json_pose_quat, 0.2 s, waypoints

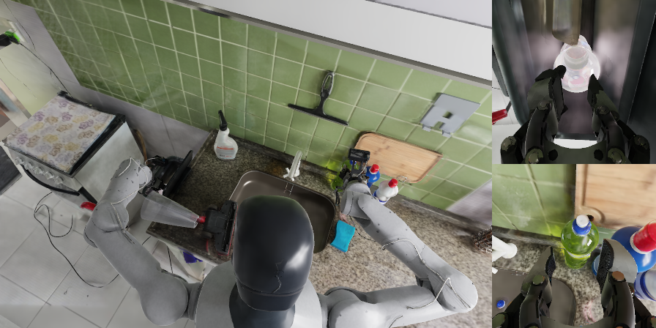R 514 -344 378, 87 -18 -46, -17 -98 5, 49. L 516 463 102, 25 -17 -95, -34 -94 8, 24. Camera -100 39 1296, 55 3 -84, 7 -100 2
{"right": {"position": [0.514, -0.344, 0.378], "rotation": [0.066, 0.852, -0.062, 0.516], "gripper": 0.049}, "left": {"position": [0.516, 0.463, 0.102], "rotation": [0.066, 0.974, -0.164, 0.141], "gripper": 0.024}}

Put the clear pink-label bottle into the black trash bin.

{"right": {"position": [0.520, -0.349, 0.384], "rotation": [0.063, 0.858, -0.090, 0.502], "gripper": 0.048}, "left": {"position": [0.515, 0.462, 0.087], "rotation": [0.066, 0.974, -0.165, 0.140], "gripper": 0.000}}
